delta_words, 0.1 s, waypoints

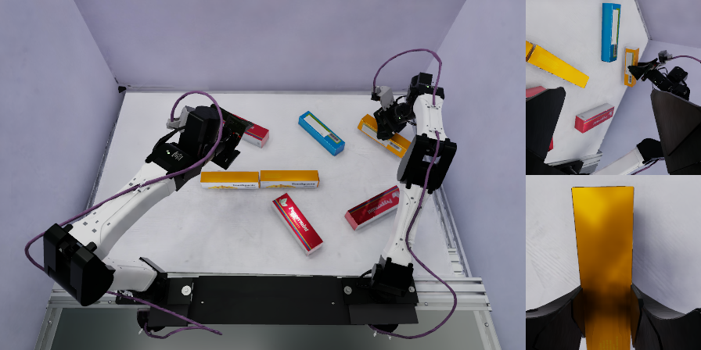R 411 910 690, -39 86 34, 71 5 70, 37. L -64 679 498, 30 55 78, 44 -80 40, 86. Camera 960, -1 87 49, 100 1 0

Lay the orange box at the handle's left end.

R left 80 up 70 near 20 tipnear 4 cw 6 tipleft 16 close 7 L right 50 up 10 away 30 tipaway 9 ccw 2 tipright 8 close 1
